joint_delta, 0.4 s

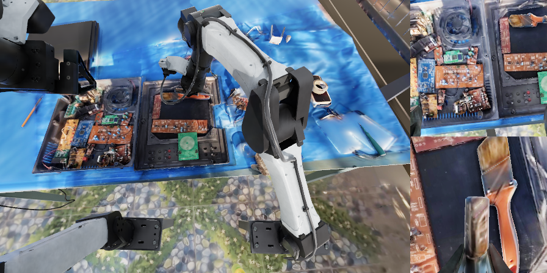R joints 29 142 138 -75 -17 -50, 431 67 87, 2 33 -94, 99 -16 -4, 18. L joints 12 77 99 -85 5 11, 273 271 301, 46 0 -89, -2 -100 -1, 98. Camera 53 -1 547, 42 1 -91, 2 -100 -1

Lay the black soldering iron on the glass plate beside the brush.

R538542499548479438482 L500500500500500500501
